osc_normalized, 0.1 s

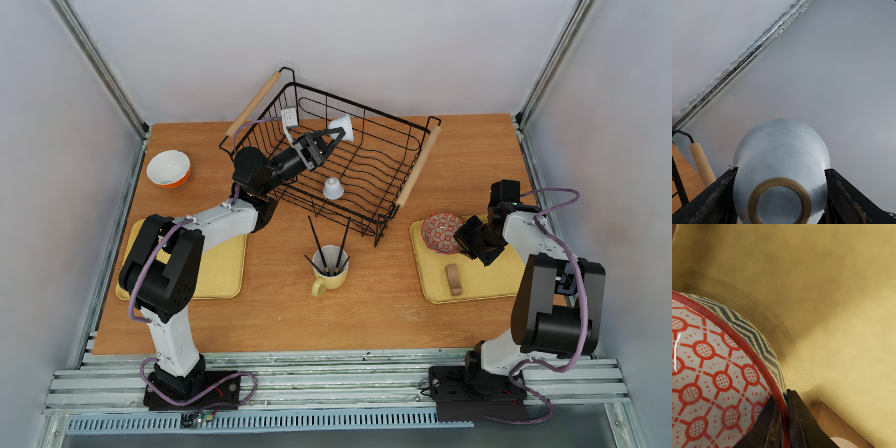R 299 -314 50, 23 22 -95, -70 -63 -32, 3. L 430 -22 325, 41 -86 29, -69 -9 72, 44. Camera -130 -22 951, 49 1 -87, -2 -100 -2

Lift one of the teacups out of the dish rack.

[0.000, 0.000, 0.000, 0.000, 0.000, 0.000, 1.00, -0.002, 0.000, 0.001, 0.000, 0.000, 0.000, 0.34]
